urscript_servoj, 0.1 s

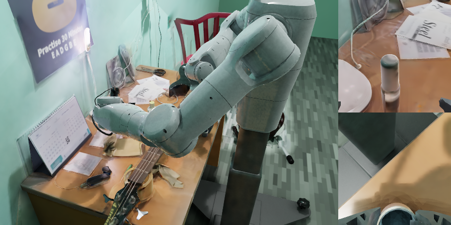R joints -52 -41 4 -119 -21 20 66, 166 -70 26, -22 21 -95, 69 73 0, 29. L joints 45 -57 -23 -68 -38 6 -35, 516 -11 106, 31 -82 -49, -94 -35 -1, 78. Camera 6 866 775, 26 -78 -57, -95 -32 0
servoj([-0.9072, -0.7146, 0.0772, -2.0837, -0.3651, 0.3418, 1.1463]) # right
rq_move(163) # right
servoj([0.7812, -1.0019, -0.4088, -1.1825, -0.6590, 0.1042, -0.6165]) # left
rq_move(2) # left

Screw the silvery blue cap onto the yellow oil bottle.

servoj([-0.8923, -0.6996, 0.0902, -2.1024, -0.3484, 0.3403, 1.1655]) # right
rq_move(255) # right
rq_move(0) # left
